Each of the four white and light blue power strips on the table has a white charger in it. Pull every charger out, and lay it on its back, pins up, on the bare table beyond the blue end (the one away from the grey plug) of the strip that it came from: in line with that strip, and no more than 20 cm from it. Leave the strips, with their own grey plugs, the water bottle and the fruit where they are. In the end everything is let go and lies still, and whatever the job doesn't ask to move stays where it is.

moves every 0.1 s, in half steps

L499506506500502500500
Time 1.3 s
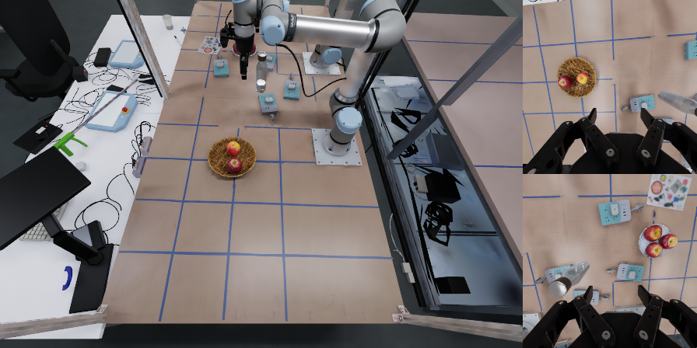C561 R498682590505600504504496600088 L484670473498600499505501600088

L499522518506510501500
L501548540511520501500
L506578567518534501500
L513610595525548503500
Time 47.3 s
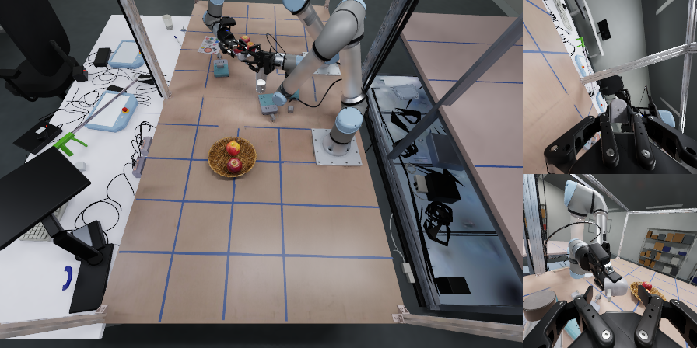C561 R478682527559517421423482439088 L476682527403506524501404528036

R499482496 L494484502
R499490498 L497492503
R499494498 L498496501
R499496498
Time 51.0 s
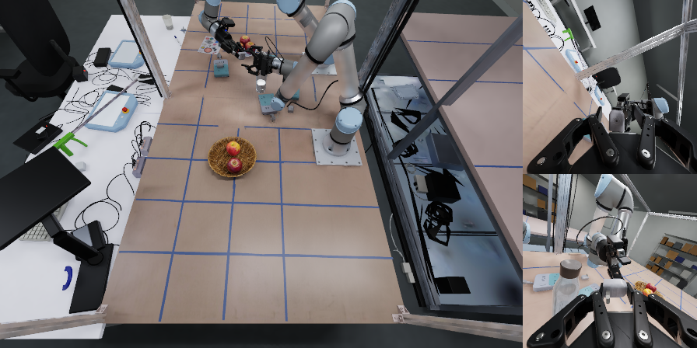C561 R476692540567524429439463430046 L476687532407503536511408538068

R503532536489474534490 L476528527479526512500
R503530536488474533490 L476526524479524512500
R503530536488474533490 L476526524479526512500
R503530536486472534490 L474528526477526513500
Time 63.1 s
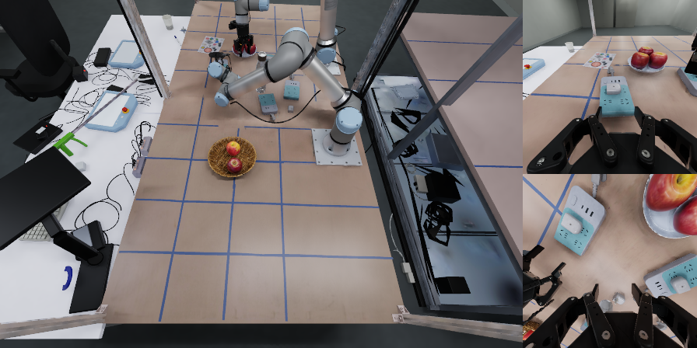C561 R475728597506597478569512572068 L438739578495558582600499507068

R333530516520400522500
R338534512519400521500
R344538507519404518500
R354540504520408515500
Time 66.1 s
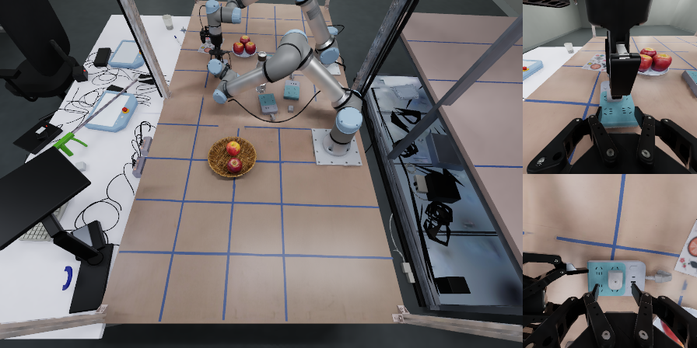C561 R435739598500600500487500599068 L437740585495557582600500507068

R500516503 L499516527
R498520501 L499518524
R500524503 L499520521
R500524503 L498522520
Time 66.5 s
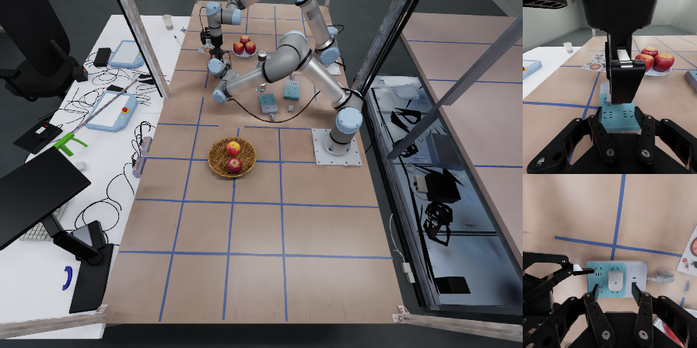C561 R435741598500600500487500599068 L437742588495557582600500507068

R498522504 L498522517
R497522503 L500522516
R497520503 L500520513
R498518501 L500518513
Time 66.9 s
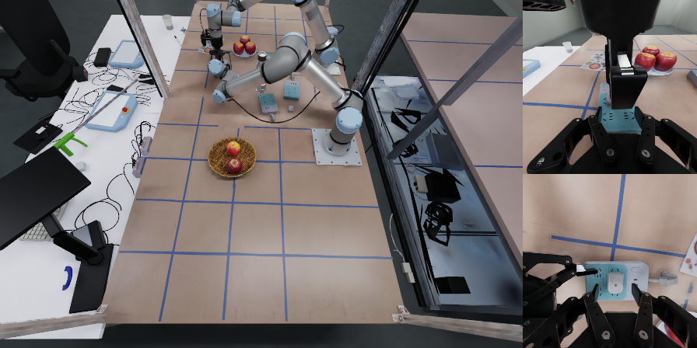C561 R435743598500600500487500599068 L436743590495557582600500507068

R498516501 L500518510
R498514501 L500516510
R498514501 L499516508
R498512501 L501514507
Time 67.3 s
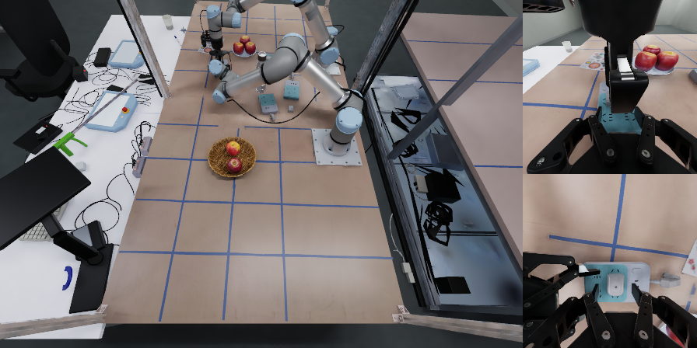C561 R435745598500600500487500599068 L436745591495557582600500507068

R498510501 L501514507
R500510503 L501512507
R500510503 L499512506
R500510503 L499512506
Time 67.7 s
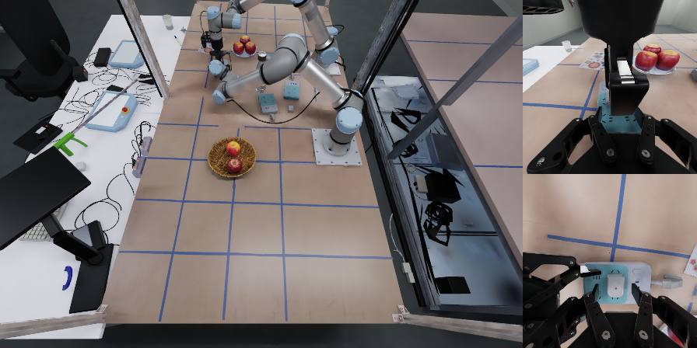C561 R435746598500600500487500599068 L436746592495558582600500507068

R500508500 L499512506
R500508500 L499512506
R500508500 L501512507
R500508500 L501512507
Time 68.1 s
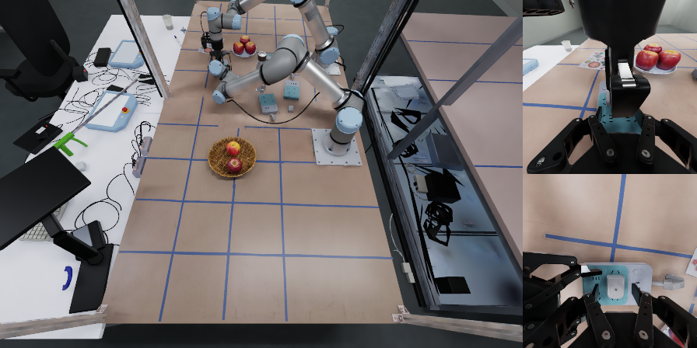C561 R435747599500600500487500599068 L436747592495557582600500507068

R500508500 L502512506
R500508500 L502512506
R500508500 L501512504
R500506500 L501510504
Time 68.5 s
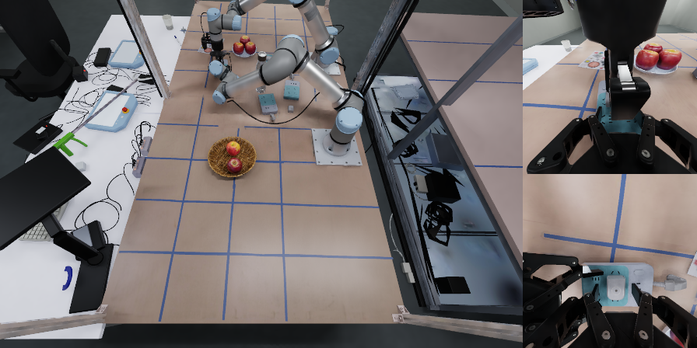C561 R435748599500600500487500599068 L436747593495558582600500507068

L500508503
L500508503
L501506502
L501506502
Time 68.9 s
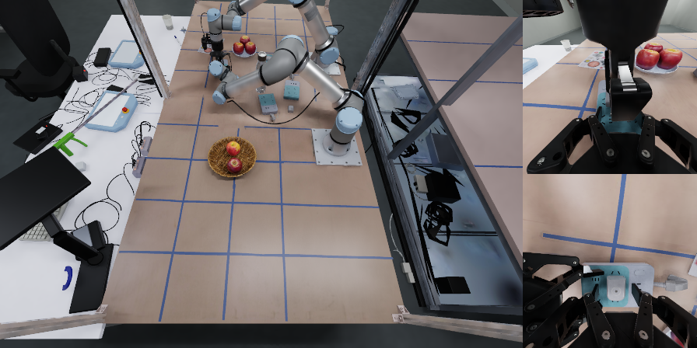C561 R435749599500600500487500599068 L436748593495558582600500507068

L501504502
hold
hold
hold
R498498501500500500460
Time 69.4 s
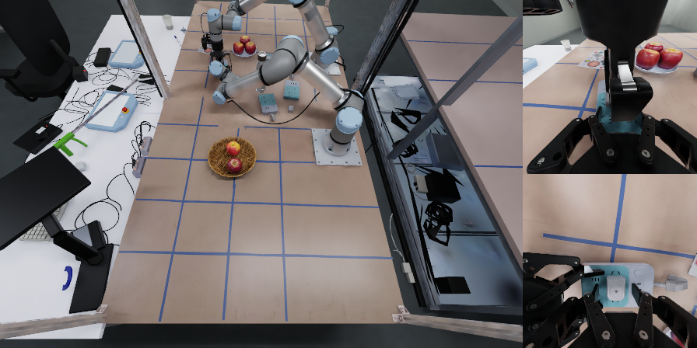C561 R435749599500600500487500599068 L436748593495557582600500507068

R500498503500500500460
R500498503500500500460
L500502500
R500498500500500500460
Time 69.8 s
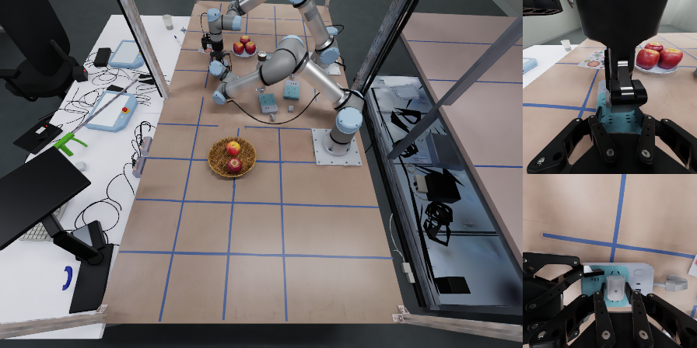C561 R435749599500600500487500599040 L436748593495557582600500507068

R500498500500500500460
R500494500500500500464
R500490500500500500464
R500480500500500500464
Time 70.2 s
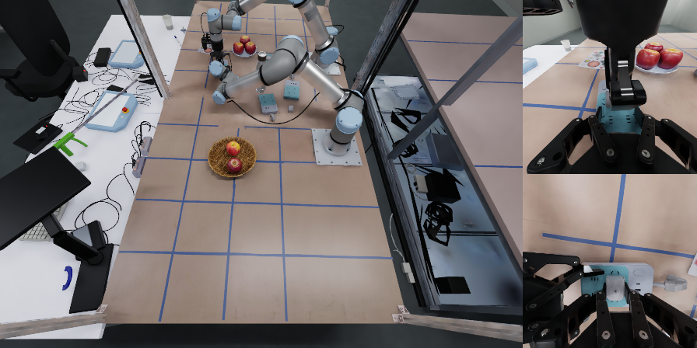C561 R435749599500600500487500599036 L436748593495557582600500507068

R499470498
R499458498
R497450500 L500504497
R497454500
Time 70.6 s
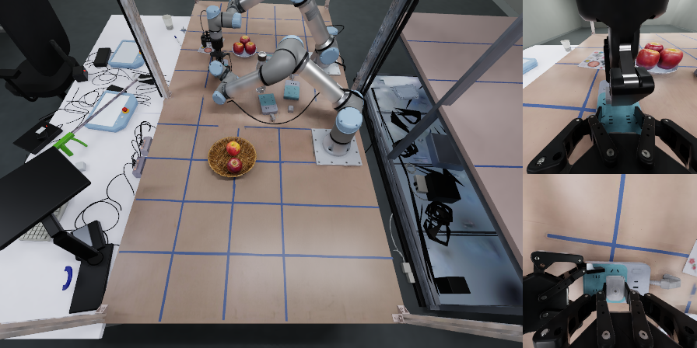C561 R435745599500600500487500599036 L436748593495557582600500507068

R502454493489500496490 L504484489502498499500
R504452486480502491490 L506464479504498499500
R507456484470502488490 L508454475509496498500
R506460482466502486490 L507444474512494498500
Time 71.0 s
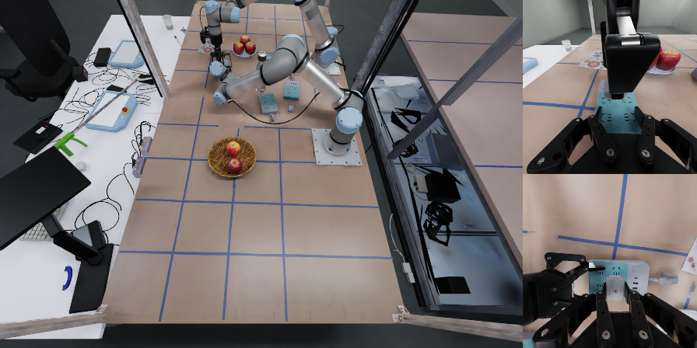C561 R435740598504600493487507599036 L437747592494556582600499508068

R507464484463502486490 L506440475514492499500
R504472486470500488490 L504452479512494498500
R506476488470500488490 L505454478514492499500
R506478488470500488490 L505454478514492499500
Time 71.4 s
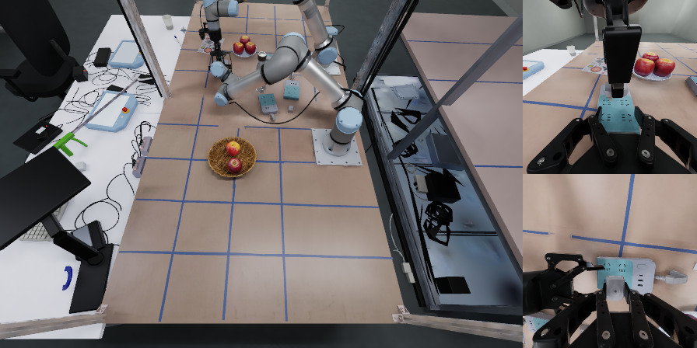C561 R436736596509597479488522597036 L438741589492552585599497511068

R506478485469502487490 L507452477517490499500
R506480488473502489490 L505456481516492497500
R507476484465502485490 L508448478519490498500
R509470480458502483490 L508440475523488497500
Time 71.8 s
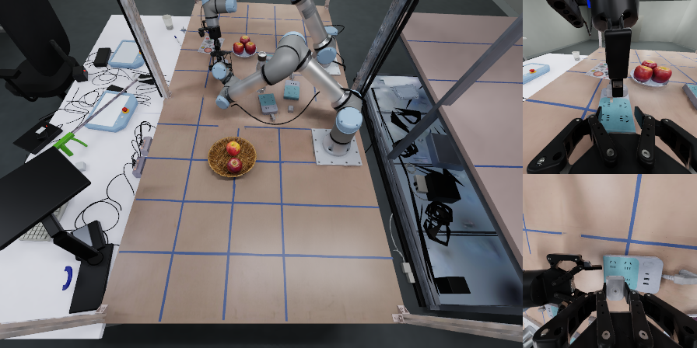C561 R437733595513594469490532594036 L438737587490547588599496514068

R511464476450502479490 L511430473527486496500
R513458472446502477490 L515424470530484496500
R515454470441502475490 L516422469532484495500
R515452467440502476490 L518422468532482495500
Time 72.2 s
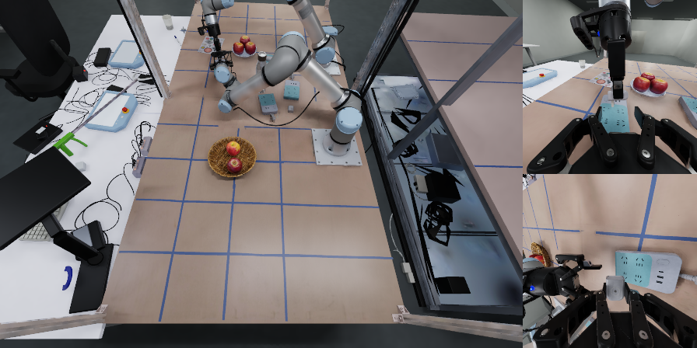C561 R439728591522582447495555584036 L440729584484536592598491520068

R515450467439502475490 L518424468533482494500
R515448467439502475490 L519426467533482494500
R515448467439502475490 L519432467533482494500
R515448467439502475490 L522438467533484494500
